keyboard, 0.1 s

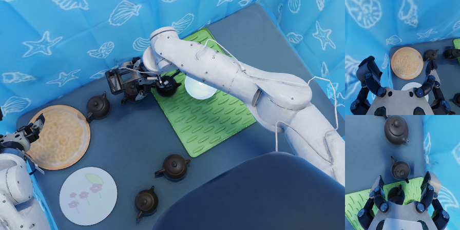R -132 939 356, -50 86 -6, -34 -12 93, 104. L -416 806 189, -27 64 72, 94 0 35, 120. Camera 1029, 0 97 26, 100 0 0

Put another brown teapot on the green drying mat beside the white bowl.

R> d1 w1
